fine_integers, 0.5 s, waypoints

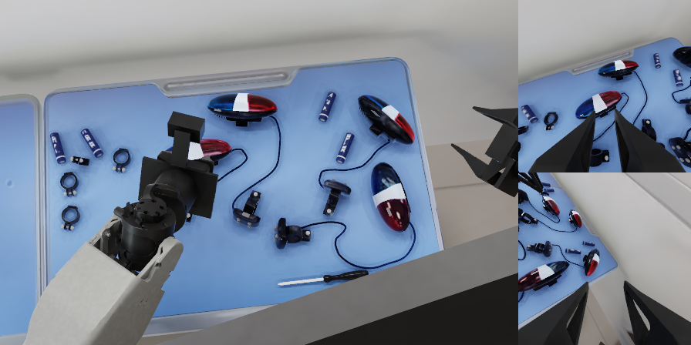R 370 -342 133, 80 39 -46, 59 -69 42, 55. L 464 31 81, 59 -39 -71, -54 -84 1, 29. Camera 150 37 964, 29 -9 -95, -31 -95 0
36957,-34249,13292,23728,12238,16155,5512,46387,3103,8142,26062,-7667,10674,2924

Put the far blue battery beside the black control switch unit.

36650,-34390,13295,23756,12209,16023,5597,47894,-3976,8966,25791,-8186,10762,2966
